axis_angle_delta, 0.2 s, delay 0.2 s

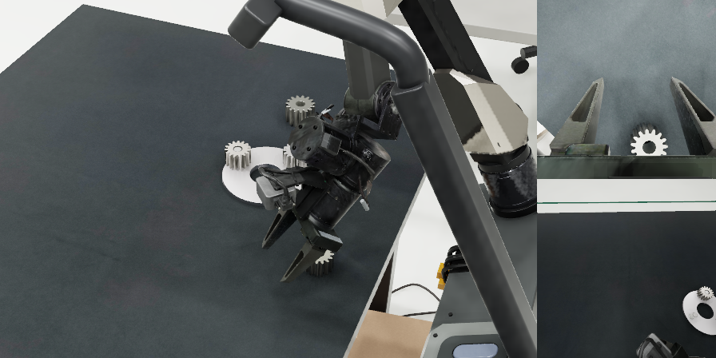R 214 296 56, 46 42 -78, 68 -74 0, 61. Camera -55 1006 841, 28 -71 -65, -93 -37 0

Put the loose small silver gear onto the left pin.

position: -4.1 -5.2 0.6; rotation: 0.21 -0.15 -0.97 4.9; gripper: 6.2
